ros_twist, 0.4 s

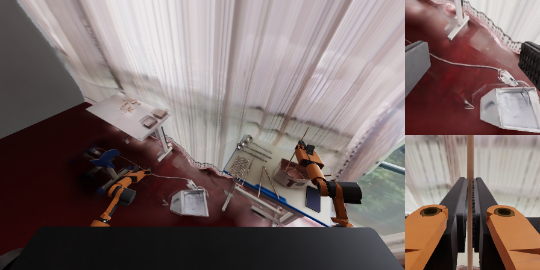R 556 -526 324, 89 -36 -27, -37 -93 -1, 3. L 553 401 70, 74 2 -67, 2 -100 0, 72. Base. Camera 56 1 883, 71 1 -70, 0 -100 -1

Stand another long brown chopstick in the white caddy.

right_twist: {linear: {x: -0.004, y: -0.020, z: 0.001}, angular: {x: -0.01, y: -0.04, z: 0.00}}
right_gripper: {position: 0.000}
left_twist: {linear: {x: 0.000, y: 0.000, z: 0.000}, angular: {x: 0.00, y: 0.00, z: 0.00}}
left_gripper: {position: 0.072}
cmd_vel: {linear: {x: 0.000, y: 0.000}, angular: {z: 0.000}}
